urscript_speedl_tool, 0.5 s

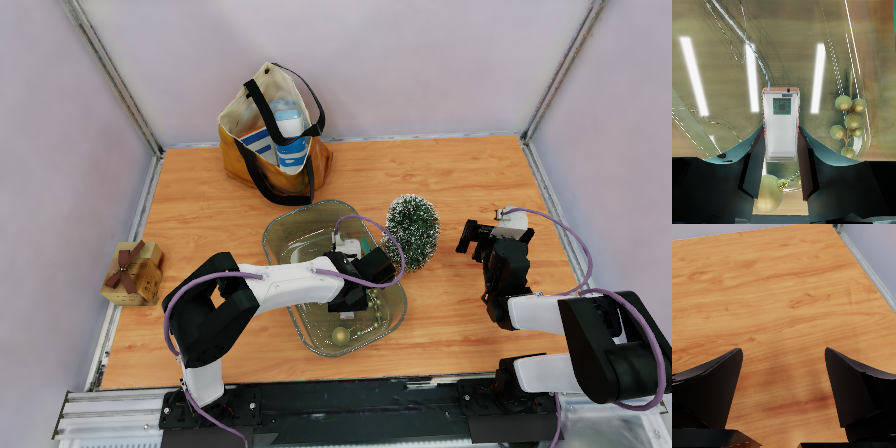R 344 788 488, 18 23 96, 98 1 -18, 88. L 8 853 343, -3 91 42, 100 1 6, 32. Camera 872, -1 83 55, 100 2 0

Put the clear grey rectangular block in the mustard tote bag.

speedl(in_tool([0.000, 0.000, 0.000, 0.00, 0.00, 0.00]), a=5) # right
rq_move(0) # right
speedl(in_tool([0.011, 0.005, -0.032, -0.04, 0.02, -0.02]), a=5) # left
rq_move(194) # left
